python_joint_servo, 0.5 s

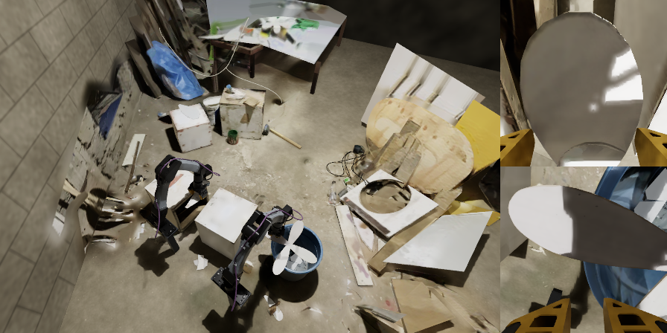R joints -1 126 83 -51 -3 -24, 381 -281 361, -6 6 -100, 39 -92 -7, 18. L joints -1 116 69 -58 1 -9, 284 275 371, -26 -1 -97, 15 -99 -3, 64. Camera -231 -598 1770, 51 41 -76, 63 -77 0
right.servo_j([-0.024, 2.194, 1.454, -0.893, -0.053, -0.427])
right.gripper.move(0.018)
left.servo_j([-0.010, 2.027, 1.199, -1.004, 0.015, -0.165])
left.gripper.move(0.064)

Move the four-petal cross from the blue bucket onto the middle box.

right.servo_j([-0.202, 2.132, 1.344, -0.602, 0.001, -0.451])
right.gripper.move(0.093)
left.servo_j([0.329, 2.036, 1.252, -0.957, -0.071, 0.464])
left.gripper.move(0.059)
